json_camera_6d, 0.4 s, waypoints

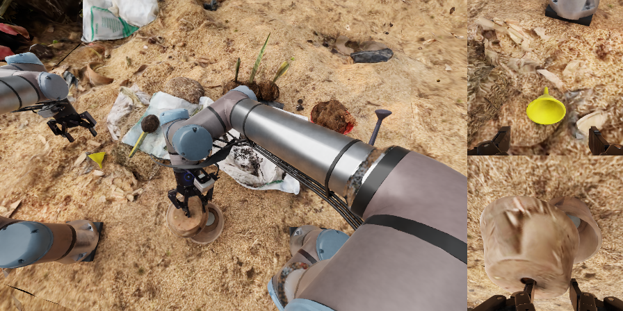R -120 180 601, 11 92 38, 95 -21 24, 45. L -631 -71 785, 15 77 62, -96 27 -10, 88. Camera 788, -1 -38 -93
{"right": {"position": [-0.120, 0.180, 0.601], "rotation": [-0.296, -0.333, 0.895, 0.949, -0.208, 0.236], "gripper": 0.045}, "left": {"position": [-0.631, -0.071, 0.785], "rotation": [0.247, 0.575, -0.780, -0.957, 0.272, -0.102], "gripper": 0.088}}

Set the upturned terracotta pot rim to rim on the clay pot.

{"right": {"position": [-0.066, 0.203, 0.603], "rotation": [-0.295, -0.332, 0.896, 0.949, -0.210, 0.235], "gripper": 0.034}, "left": {"position": [-0.631, -0.071, 0.785], "rotation": [0.247, 0.575, -0.780, -0.957, 0.273, -0.102], "gripper": 0.087}}
